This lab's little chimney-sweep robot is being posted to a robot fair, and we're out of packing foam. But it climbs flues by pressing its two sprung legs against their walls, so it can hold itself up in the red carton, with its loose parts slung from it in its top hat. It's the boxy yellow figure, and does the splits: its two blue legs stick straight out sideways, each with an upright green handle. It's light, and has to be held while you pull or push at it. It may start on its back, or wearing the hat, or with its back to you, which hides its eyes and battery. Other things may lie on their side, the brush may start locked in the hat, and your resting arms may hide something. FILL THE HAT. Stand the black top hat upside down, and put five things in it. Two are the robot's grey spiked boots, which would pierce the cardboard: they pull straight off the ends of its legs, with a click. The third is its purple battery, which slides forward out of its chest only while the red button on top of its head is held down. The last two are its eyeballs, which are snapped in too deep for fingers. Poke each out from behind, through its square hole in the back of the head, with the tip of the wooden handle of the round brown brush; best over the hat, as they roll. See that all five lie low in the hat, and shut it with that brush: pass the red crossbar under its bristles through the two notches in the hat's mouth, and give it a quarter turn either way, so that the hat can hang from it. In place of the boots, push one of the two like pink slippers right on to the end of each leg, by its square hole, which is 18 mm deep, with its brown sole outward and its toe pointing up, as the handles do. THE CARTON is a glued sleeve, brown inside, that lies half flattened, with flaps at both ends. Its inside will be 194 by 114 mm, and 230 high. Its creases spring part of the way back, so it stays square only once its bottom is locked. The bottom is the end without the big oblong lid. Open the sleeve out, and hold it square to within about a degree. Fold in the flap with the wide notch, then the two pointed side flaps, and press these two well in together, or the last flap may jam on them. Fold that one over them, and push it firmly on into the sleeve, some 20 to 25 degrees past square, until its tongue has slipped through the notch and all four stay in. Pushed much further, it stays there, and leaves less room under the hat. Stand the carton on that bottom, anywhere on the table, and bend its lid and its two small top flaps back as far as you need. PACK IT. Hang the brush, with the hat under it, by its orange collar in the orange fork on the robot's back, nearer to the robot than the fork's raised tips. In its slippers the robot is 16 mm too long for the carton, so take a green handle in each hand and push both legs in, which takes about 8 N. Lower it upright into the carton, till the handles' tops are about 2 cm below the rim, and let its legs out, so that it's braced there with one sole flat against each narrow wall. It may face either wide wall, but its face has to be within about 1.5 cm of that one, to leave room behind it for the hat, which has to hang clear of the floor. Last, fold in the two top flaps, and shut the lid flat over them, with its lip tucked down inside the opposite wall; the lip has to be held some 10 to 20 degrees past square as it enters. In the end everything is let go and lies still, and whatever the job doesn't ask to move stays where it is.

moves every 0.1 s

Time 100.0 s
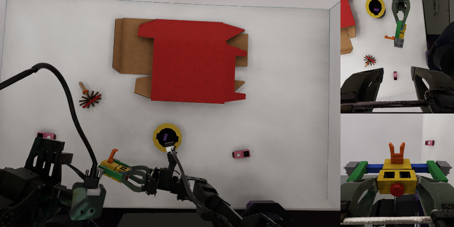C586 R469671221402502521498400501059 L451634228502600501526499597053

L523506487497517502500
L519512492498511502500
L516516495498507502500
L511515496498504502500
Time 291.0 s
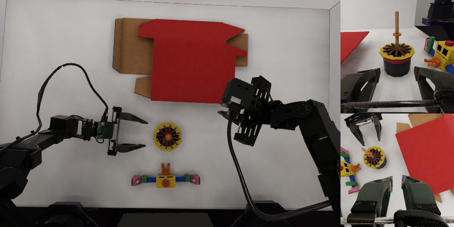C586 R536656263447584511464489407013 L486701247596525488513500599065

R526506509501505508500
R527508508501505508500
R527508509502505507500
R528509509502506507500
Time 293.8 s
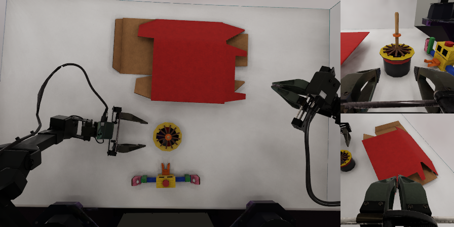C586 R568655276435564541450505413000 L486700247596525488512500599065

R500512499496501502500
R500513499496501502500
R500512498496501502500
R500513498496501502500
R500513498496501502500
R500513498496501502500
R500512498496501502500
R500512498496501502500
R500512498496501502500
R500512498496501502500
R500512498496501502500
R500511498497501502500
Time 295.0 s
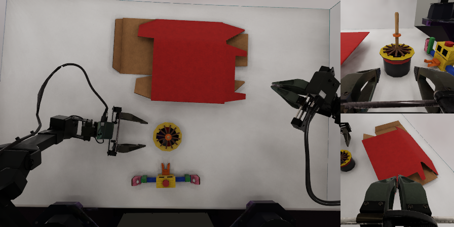C586 R568655276435564541450504413000 L486700247596525488512500599065

R499511498497500502500
R500510498497501502500
R500509498497501502500
R500509498497501502500
R499510498497500501500
R499510498497500501500
R500509498497501501500
R500509498497501502500 L496495505504493501500
R500509498497501501500 L493489510509488502500
R500509498497500502500 L488485513513484504495
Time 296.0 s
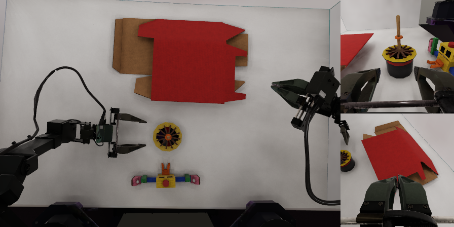C586 R568656276435564541450504413000 L485698248596527497505494600065

R500509498497501502500 L485484515514483505495
R500509498497501502500 L484486515513483506494
R500509498497501501500 L486487514513485506500
R500509498497500501500 L486488514513486507495
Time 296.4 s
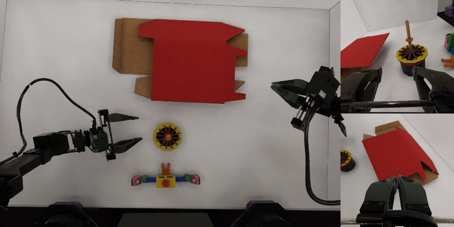C586 R568656276435564541450504413000 L481693252593532519488477596058

R500509498497500501500 L487489514513487507500
R500508499497501501500 L487491515513488508495
R500508499 L488493514513489508500
R500508499 L489494514513490509495
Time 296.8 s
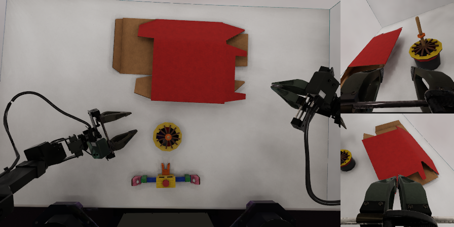C586 R568656276435564540450504413000 L477689258586535538478459588052

R500508499 L491496513511491510500
R500508499497501502500 L494497512510492510495
R500508498497501502500 L494498512510492510500
R500507498 L495499512510493510495
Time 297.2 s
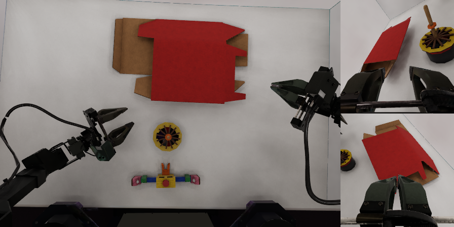C586 R568656276435564540450504413000 L474688262577539551476444579046

R499507498 L495500512509494510500
R499506499 L497501513508494510500
R499507498 L497503512507494510500
R500506499 L499504511506495510494
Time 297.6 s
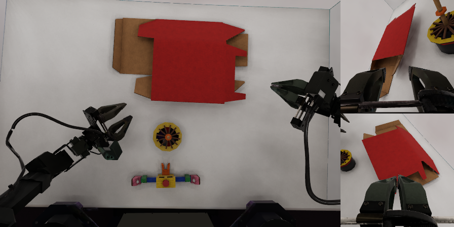C586 R568656276435564540450503413000 L473688266568542560480432571042

R500506498 L500505511506496510494
R500506498 L500506511505496510494
R500506498 L501507511505497510500
R499506498 L503508512504497510495
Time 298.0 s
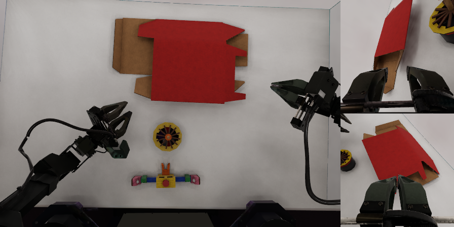C586 R568656276435564540450503413000 L473690269560546565487425565035

R499506498 L504507514504497510500
R499506498 L506510513503498510495
R500506498 L506512512503498510500
R500506498 L508514511502498510500
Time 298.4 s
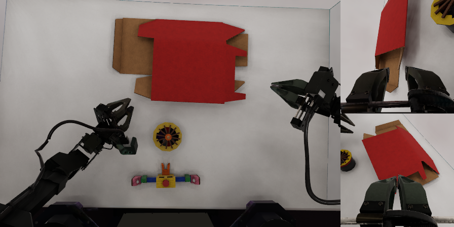C586 R568656276434564540450503413000 L475692272552550569496421561030

R500506498 L509515510501499510500
R500505499 L507512508500499507500
R499503500 L505509509500499503500
R500502500 L504509508
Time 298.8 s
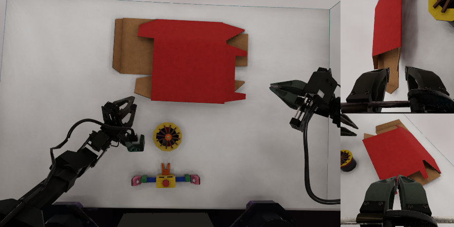C586 R568657275434564540450502414000 L477695274548553570501420560030

L504509509499499501500
L506508508
L506508508500500502500
L506507509
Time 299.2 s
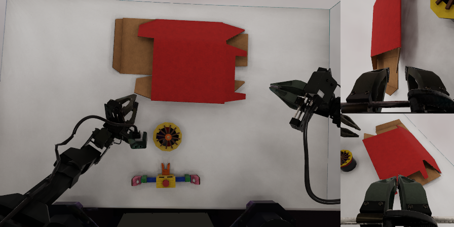C586 R568658275434564539450501414000 L478697276547554570503420560030

L504507507
L503505505
L502504504
L503503504
L502503504
L502504503
L502503503
L502503503
L502504503
L502503503
L502503503
L502504503
L502503503
L502503503
L502503503
L502504503
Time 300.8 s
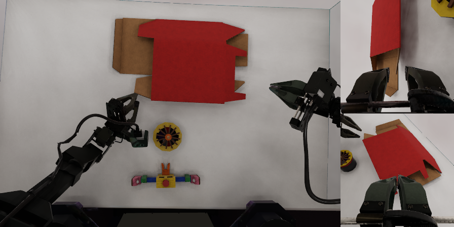C586 R568658275434564539450501414000 L478698276547554570503420560030

L502503504
L501503502
L501502502
L501502502
L501502502
L501502502
L501502502
L501502502
L501501501
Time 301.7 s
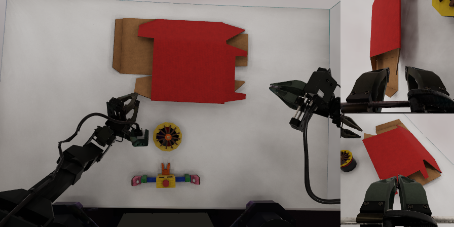C586 R568658275434564539450501414000 L479698277547554570503420560030

L501501501
L501501501
L501501501
L505506507
L508510511
L509511513
L507507509
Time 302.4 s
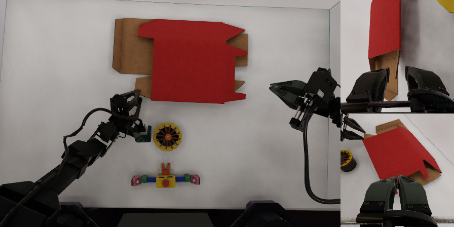C586 R568658275434564539450501414000 L481701280547554570503420560030

L506505508
L505506508
L505506508
L505506507
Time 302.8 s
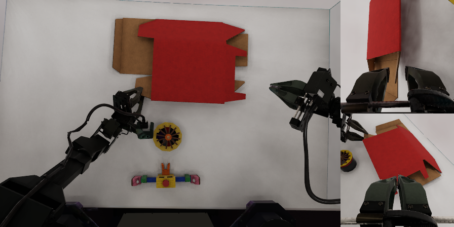C586 R568658275434564539450501414000 L482702282547554570503420560030

L505504507
L505505506
L505504506
L503503504
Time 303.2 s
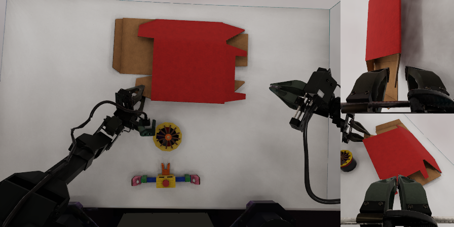C586 R568658275434564539450501414000 L483704284547554570503420560030

L502501503
L502501502
L501500502
hold
L501500502
L501501501
L501500502
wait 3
L501500502
hold
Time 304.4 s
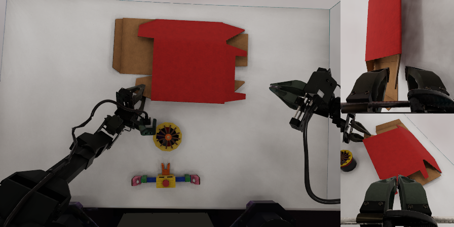C586 R568658275434564539450501414000 L484704284547554570503420560030

hold
hold
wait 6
L499500500500500501471
L499500500500500501471
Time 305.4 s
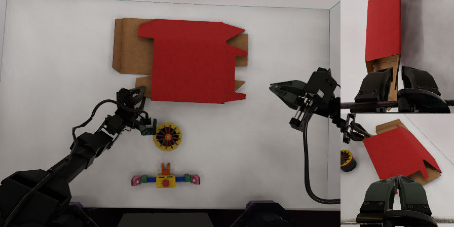C586 R568658275434564539450501414000 L484704284546554570504420560009

L500499500500500500485
hold
hold
hold
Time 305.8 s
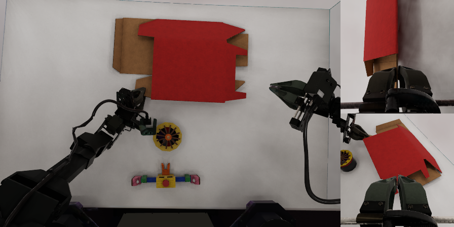C586 R568658275434564539450501414000 L484704284546554570504420560003

L500496503494500500499
L500494505489500500499
L499492506486500501499
L498492506486500502499
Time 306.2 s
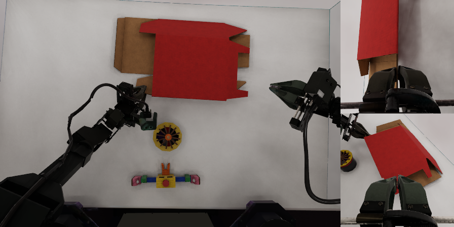C586 R568658275434564539450501414000 L485703286547562562503428570003

L498492507486500502499
L497492508487500503499
L496492509487501503499
L497494507491503503499
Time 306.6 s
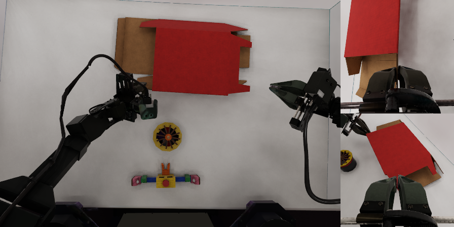C586 R568658275434564539450501414000 L485701288546573551501442582003

L496494507493503504499
L496496505497503504514
L497497504500503503514
L496497504501501502510
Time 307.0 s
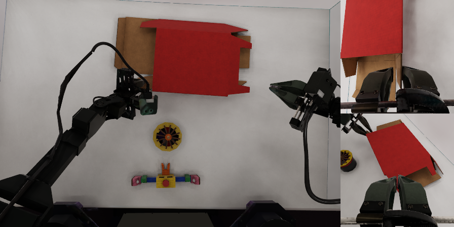C586 R568658275434564539450501414000 L485701288545577545505447585015

L497496505
L497496504
L498496504
L497496505
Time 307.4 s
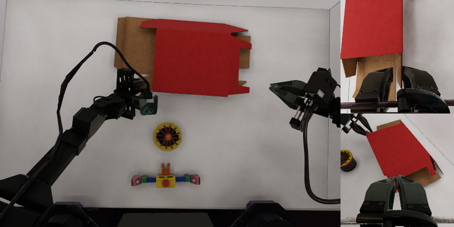C586 R568658275434564539450501414000 L485701288545577545506447585015

L499495506501502494500
L499494508501506488500
L499496508500508484500
L499498506499508483500
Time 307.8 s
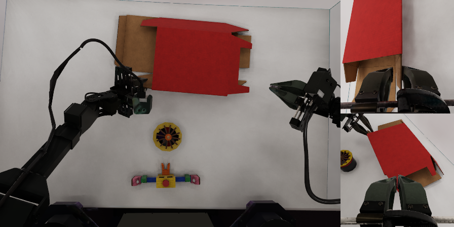C586 R568658275434564539450501414000 L486700289559570540506446584015

L503498504499508483500
L505498503499509483500
L507498502500510483500
L507499502500510484500
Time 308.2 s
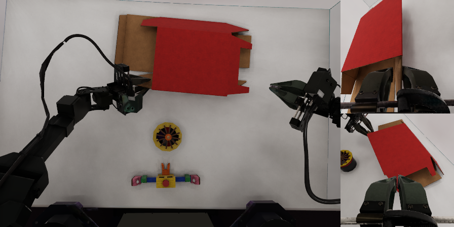C586 R568658275434564539450501414000 L489700288576557530506447584015

L508499502500509484500
L510499502500509484500
L511498502500507487500
L510499502500505491500
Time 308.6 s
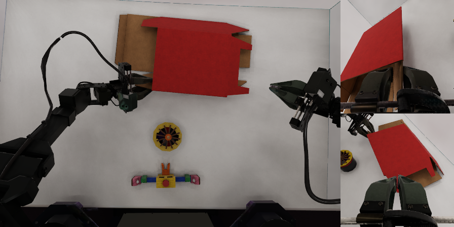C586 R568658275434564539450501414000 L493700288588544521506447585015

L507498503501502494500
L506498503501501497500
L507498503
L508497503
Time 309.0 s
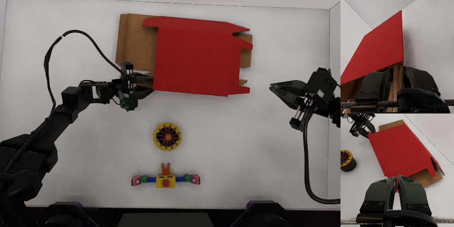C586 R568658275434564539450501414000 L495700288589541519506447584015

L509498501
L508498502
L505498502
L503498503
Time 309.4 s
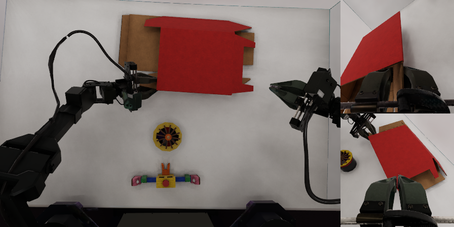C586 R568658275434564539450501414000 L498700288589541519506446584015

L501498502
L501498502
L501497503
L500498502
L500498502
L500498502
L501498502
L500498502
L500498502
L500499502
L501498501
L500498502
L501498501
L500499502
L500498502
L500499501
L500499501
L500498502
L500499501
L500499501
L500499502
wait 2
L500498502500499499485
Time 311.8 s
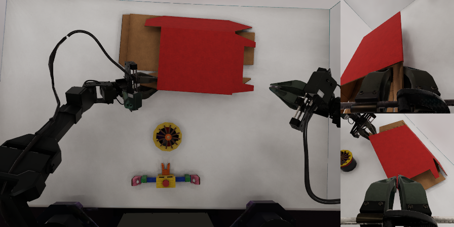C586 R568658275434564539450501414000 L498700288589540520506446584011

L500498502500499500485
hold
hold
L500501498
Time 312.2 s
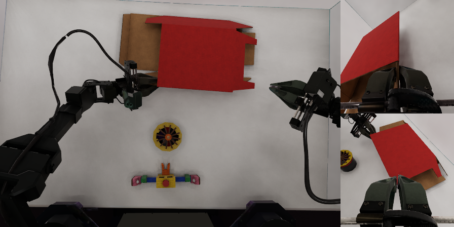C586 R568658275434564539450501414000 L498699289590540520505446584004

L500501498
L500501498
L500501498
hold
L500501498
L499502498
L500501497
hold
L499501498
L500501498
L499501498
L500501498
L500501498
L499501498
L500501498
L499501498
hold
L500501497
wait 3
L498497494
L494494490
L489496481500498501498
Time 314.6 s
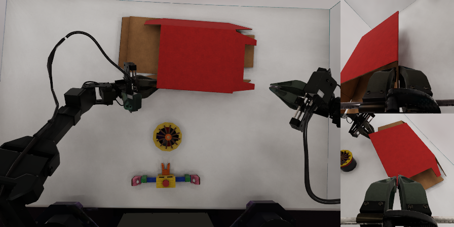C586 R568658275434564539450501414000 L497698286589541520505446584003

L484499475500496502498
L480499472500495502499
L477500472500495502499
L476500473500495503499
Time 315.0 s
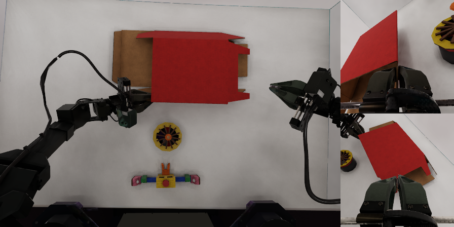C586 R568658275434564539450501414000 L492698275587543523503447585003

L477500474500495503499
L483500483501496502499
L489501496496498501499
L494501506490499500499
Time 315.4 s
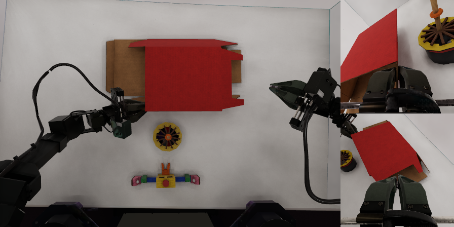C586 R568658275434564539450501414000 L488698270586545524502451587003

L495499511487499500499
L495500511486499501499
L496500512486499501499
L495501512485500501499
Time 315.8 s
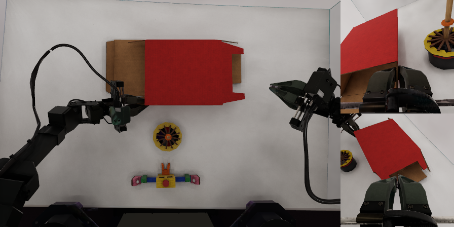C586 R568658275434564539450501414000 L488696273586549516501468595003

L495501512485500501499
L495502513486500501499
L495503510492500501499
L495503509493500501499
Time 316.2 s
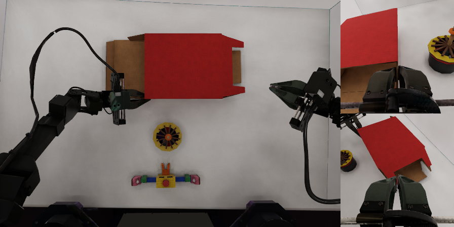C586 R568658275434564539450501414000 L488696275585551508501483599003

L495503509491500500499
L495504509491500500499
L496503510491500500499
L496504510490500500499
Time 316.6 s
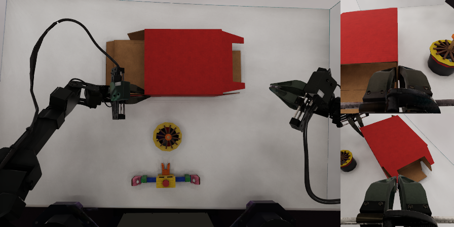C586 R568658275434564539450501414000 L488695278585552502501495600003

L495504510491500500499
L496504507495500500499
L496505505
L495504504
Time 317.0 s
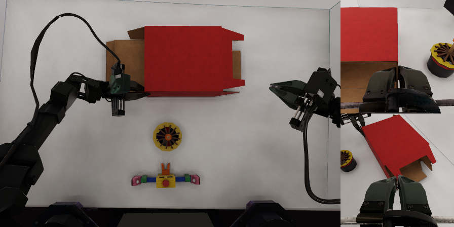C586 R568658275434564539450501414000 L488695279585552499501501600003

L495504504
L495504503
L496504504
L495504503
L496504503
L496504503
L495505504
L495504504
L496504504
L496504504
L495504504
L495504504
L495504504
L496504504
L495504504
L496504503
